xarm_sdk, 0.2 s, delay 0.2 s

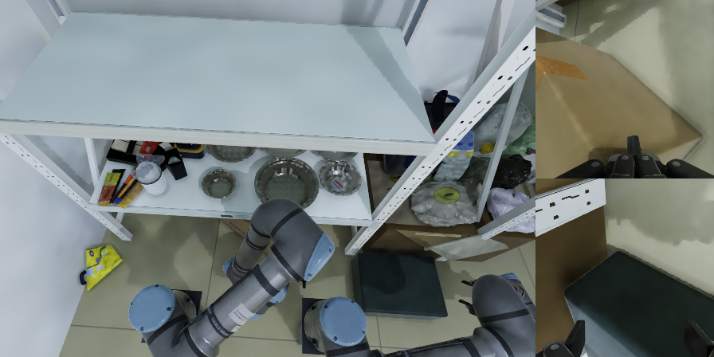R 199 -901 -291, 52 57 -64, -78 1 -63, 87. L 285 -138 -201, 63 -20 -75, -78 -9 -62, 1. Camera -88 -47 1029, 52 2 -85, 6 -100 2
right.set_servo_cartesian([199.4, -901.1, -290.6, -135.3, 26.4, -66.8])
right.set_gripper_position(844)
left.set_servo_cartesian([285.2, -138.1, -200.7, -140.3, -12.2, -93.2])
left.set_gripper_position(5)

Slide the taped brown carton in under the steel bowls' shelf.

right.set_servo_cartesian([199.4, -901.0, -290.6, -135.3, 26.4, -66.8])
right.set_gripper_position(850)
left.set_servo_cartesian([265.6, -122.6, -202.9, -138.4, -12.2, -93.6])
left.set_gripper_position(3)
